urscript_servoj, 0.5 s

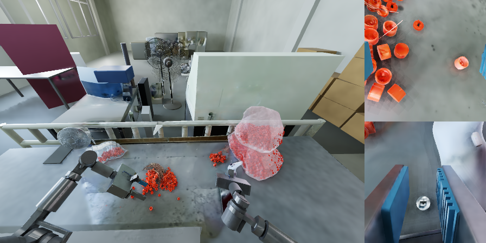R joints 111 -90 36 82 -25 -79 -109, 433 -259 50, 68 -19 -70, -27 -96 0, 19. L joints -105 -79 106 -87 -63 91 52, 344 194 62, -11 -74 -67, -92 -17 34, 74. Torso joints 166. Base. Camera 55 -1 727, 80 0 -61, 1 -100 0
servoj([1.9456, -1.5701, 0.6314, 1.4387, -0.4395, -1.3826, -1.9007]) # right
rq_move(189) # right
servoj([-1.8388, -1.3764, 1.8452, -1.5160, -1.0928, 1.5870, 0.9077]) # left
rq_move(0) # left
set_torso([0.166])
set_base([0.000, 0.000, 0.0000])

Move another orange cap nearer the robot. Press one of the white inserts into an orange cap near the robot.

servoj([1.9414, -1.5701, 0.6249, 1.4086, -0.4460, -1.3560, -1.8795]) # right
rq_move(191) # right
servoj([-1.8335, -1.3779, 1.8452, -1.5163, -1.0899, 1.5829, 0.9113]) # left
set_base([0.000, 0.000, 0.0002])
